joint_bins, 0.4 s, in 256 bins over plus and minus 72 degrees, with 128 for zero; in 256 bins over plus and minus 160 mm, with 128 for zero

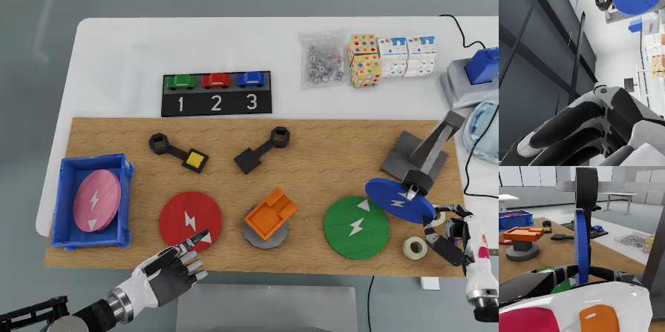R joints -5 -35 45 84 -46 -29 20, 377 -256 125, 55 82 -16, 83 -56 1, 9, tips -24 127 186, -25 161 192, -32 130 140, -50 131 138, -69 135 136. L joints -18 53 -10 -110 -30 -4 -12, 293 140 202, 67 -66 34, 39 -8 -92, 30, tips 25 122 190, 26 172 196, 33 132 139, 50 134 137, 68 137 135. Camera 174 23 875, 34 7 -94, 9 -100 -4

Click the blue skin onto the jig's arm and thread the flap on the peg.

140 132 135 109 127 145 124 0 128 128 128 128 128 128 128 128 128 128 128 128 128 128 128 128 128 128 128 128 128 128 90 128 128 128 128 128 128 128 128 128 128 128 128 128 128 128
